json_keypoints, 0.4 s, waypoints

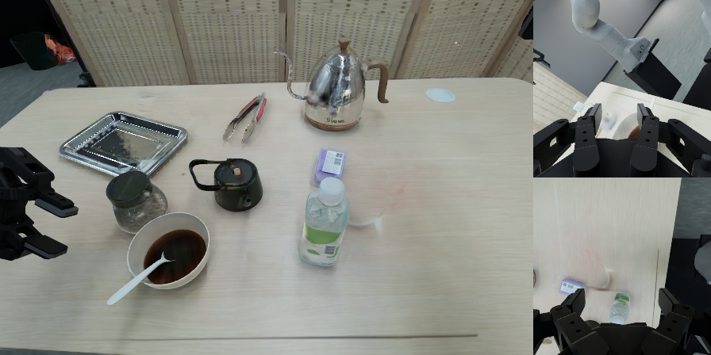R 331 -250 316, 1 -1 -100, -100 -3 -1, 85. L 278 242 149, -36 -91 -19, -56 38 -73, 43. Camera 117 -11 403, 68 2 -73, 1 -100 -2
{"right": {"points": [329.4, -248.8, 435.5, 383.2, -249.0, 316.1, 278.2, -251.7, 315.0]}, "left": {"points": [321.2, 351.2, 172.3, 259.9, 253.6, 126.2, 295.5, 229.8, 172.5]}}

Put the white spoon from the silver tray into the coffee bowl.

{"done": true}
